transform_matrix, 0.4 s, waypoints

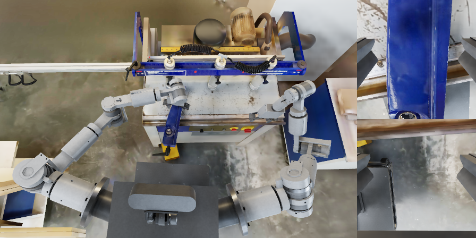R 397 -470 132, 0 1 -100, 0 -100 -1, 74. L 470 -8 59, 3 -1 -100, -15 -99 1, 74. Camera 11 -28 1279, 31 0 -95, 5 -100 2
right matrix: 1.000 0.004 0.005 0.397 0.004 -1.000 0.010 -0.470 0.005 -0.010 -1.000 0.132; gripper: 0.074
left matrix: 0.988 -0.149 0.030 0.470 -0.149 -0.989 -0.010 -0.008 0.031 0.006 -0.999 0.059; gripper: 0.074

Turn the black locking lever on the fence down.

right matrix: 1.000 0.005 0.004 0.397 0.005 -1.000 0.011 -0.470 0.004 -0.011 -1.000 0.132
left matrix: 0.858 -0.496 -0.133 0.390 -0.505 -0.862 -0.042 0.044 -0.094 0.104 -0.990 0.085
